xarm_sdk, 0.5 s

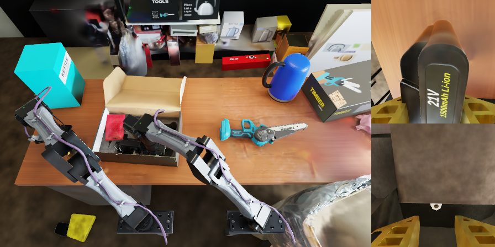R 276 184 46, 5 -2 -100, -8 -100 2, 29. L 271 530 111, -10 0 -99, 99 -7 -10, 34. Camera -83 35 923, 49 2 -87, 0 -100 -2
right.set_servo_cartesian([276.1, 184.1, 46.5, 179.0, -2.7, -4.4])
right.set_gripper_position(261)
left.set_servo_cartesian([270.6, 530.3, 110.6, -174.0, 0.6, 85.9])
left.set_gripper_position(312)

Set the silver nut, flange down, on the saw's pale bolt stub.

right.set_servo_cartesian([274.6, 182.9, 24.2, 179.3, -2.8, -4.5])
right.set_gripper_position(268)
left.set_servo_cartesian([270.8, 530.2, 110.7, -174.0, 0.7, 85.8])
left.set_gripper_position(264)
